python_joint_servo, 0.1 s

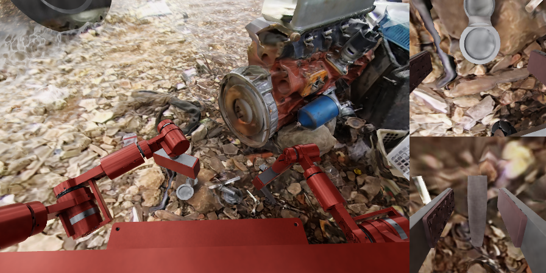R joints 128 -88 -105 -48 11 76 -23, 497 -261 54, 15 3 -99, 53 -84 6, 43. L joints -124 -107 148 -59 -23 91 -32, 467 97 167, -3 -3 -100, -43 -90 4, 93. Torso joints 108. Base. Camera 114 -1 883, 62 0 -78, -2 -100 -2
right.servo_j([2.238, -1.536, -1.832, -0.838, 0.194, 1.327, -0.399])
right.gripper.move(0.043)
left.servo_j([-2.170, -1.861, 2.587, -1.034, -0.408, 1.586, -0.562])
left.gripper.move(0.093)
torso.move(0.108)
base.move(0.000, 0.000, 0.000)

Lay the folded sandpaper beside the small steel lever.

right.servo_j([2.230, -1.535, -1.828, -0.993, 0.186, 1.471, -0.373])
right.gripper.move(0.065)
left.gripper.move(0.094)
